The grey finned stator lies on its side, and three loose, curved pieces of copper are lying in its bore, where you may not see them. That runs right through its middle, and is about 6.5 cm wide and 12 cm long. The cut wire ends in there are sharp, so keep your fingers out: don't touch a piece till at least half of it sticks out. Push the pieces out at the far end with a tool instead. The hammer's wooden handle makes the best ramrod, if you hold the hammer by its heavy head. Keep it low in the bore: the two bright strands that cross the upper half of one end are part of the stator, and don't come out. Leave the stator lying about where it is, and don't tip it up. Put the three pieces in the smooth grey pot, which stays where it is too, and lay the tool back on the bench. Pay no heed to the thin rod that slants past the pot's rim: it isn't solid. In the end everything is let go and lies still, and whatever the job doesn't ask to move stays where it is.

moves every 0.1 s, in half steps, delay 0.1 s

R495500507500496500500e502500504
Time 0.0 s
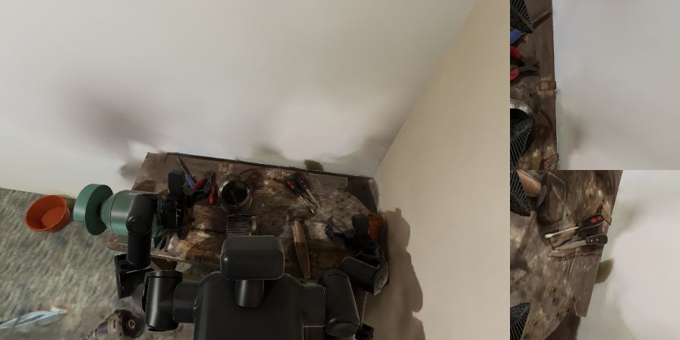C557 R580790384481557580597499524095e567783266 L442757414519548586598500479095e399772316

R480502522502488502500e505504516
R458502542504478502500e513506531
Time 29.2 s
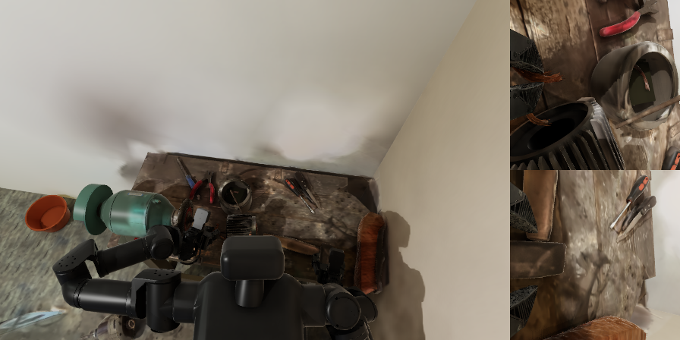C557 R570809352516569571597500477064e580747227 L454809379525580555592499460012e367730308

L522418568497500490490
L532402587495502486490
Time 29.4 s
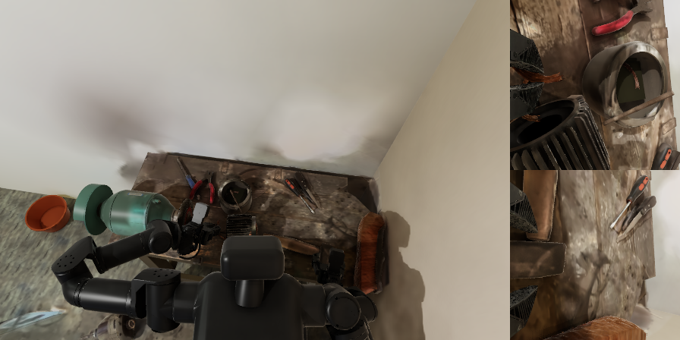C557 R570809352516569571597500477064e580747227 L456804382527581552592495460012e367730310

L550414612493504485490
L562438623490504483490
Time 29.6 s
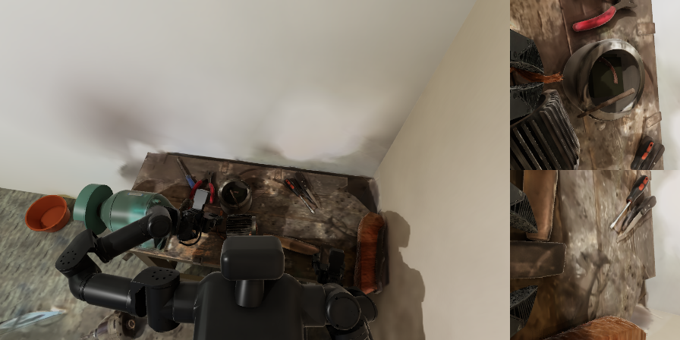C557 R570809352516569571597500477064e580747227 L460795390532581549591489459012e371732317

L575470622486506481490
L581490615484506483490
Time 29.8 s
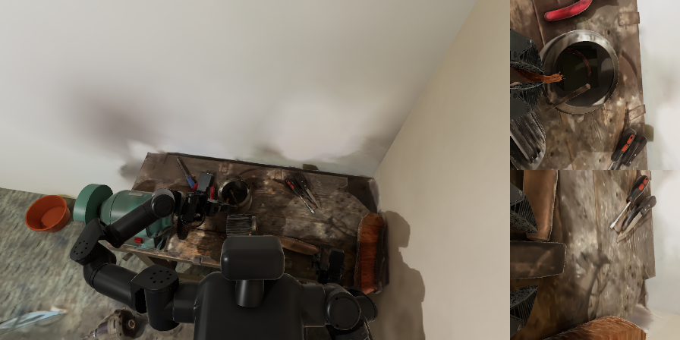C557 R570809352516569571597500477064e580747227 L467790402538581544589481458012e377735328

L566514586485504487490e584528583
L546526562489502491490e567524554
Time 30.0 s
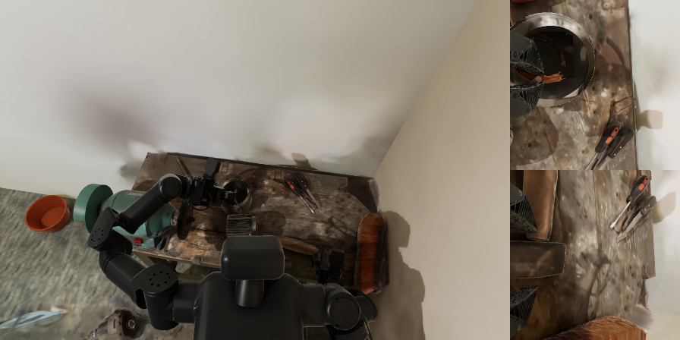C557 R570809352516569571597500477064e580747227 L475790413544581538586474457012e386738338

L521552532494500497490
L507570509
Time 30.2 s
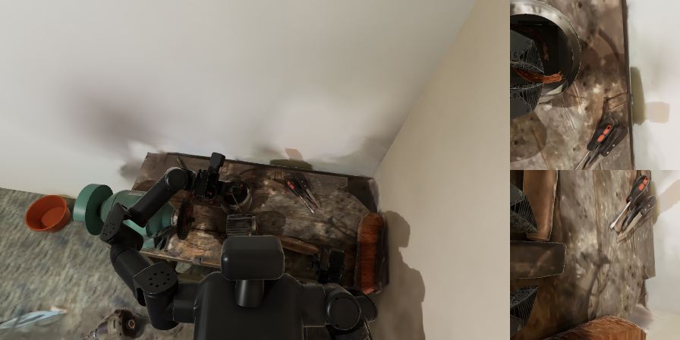C557 R570809352516569571597500477064e580747227 L479793418546581536585471457012e392741343

L501568494
L501552492
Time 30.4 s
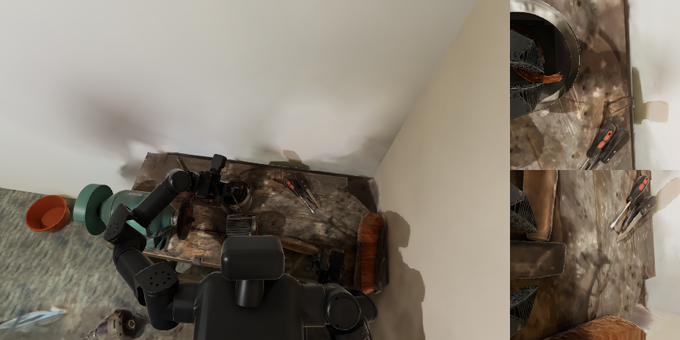C557 R570809352516569571597500477064e580747227 L479799419546581536585471457012e393743343

L500528496498498500514
L500514496498498500510
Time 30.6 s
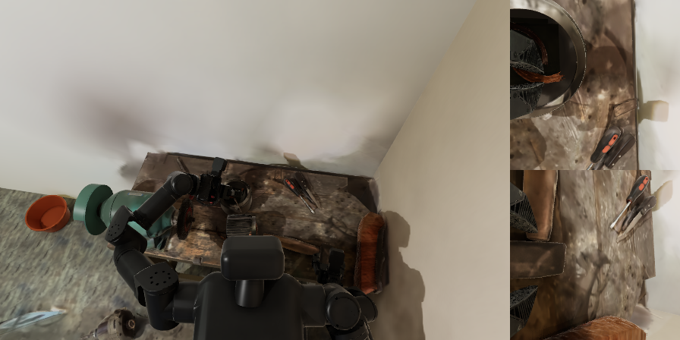C557 R570809352516569571597500477064e580747227 L479803419546581536585471457013e393744342

L502506496498500498508
L502504496
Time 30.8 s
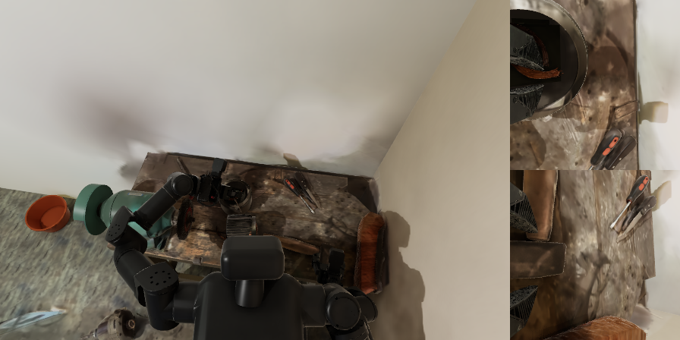C557 R570809352516569571597500477064e580747227 L479803419546581536586470458020e393745342

L498506498
L498506498
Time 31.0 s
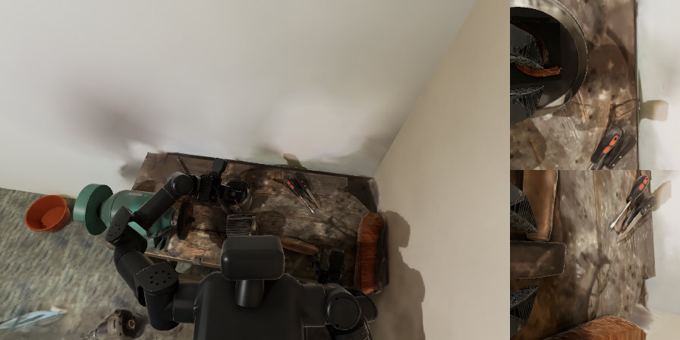C557 R570809352516569571597500477064e580747227 L480804419546581535585470458021e393745342

L498504498
L491472493
